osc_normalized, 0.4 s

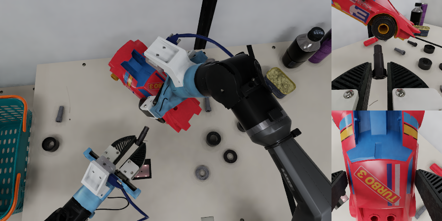R 408 -52 228, 39 44 -81, 73 -68 -2, 94. L 293 21 140, 70 -68 -20, -69 -72 1, 20. Camera 169 -44 723, 33 -3 -94, -11 -99 -1

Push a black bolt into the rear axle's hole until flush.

[0.000, 0.000, 0.000, 0.000, 0.000, 0.000, -0.12, 0.002, 0.006, -0.009, 0.000, 0.000, 0.000, 0.87]
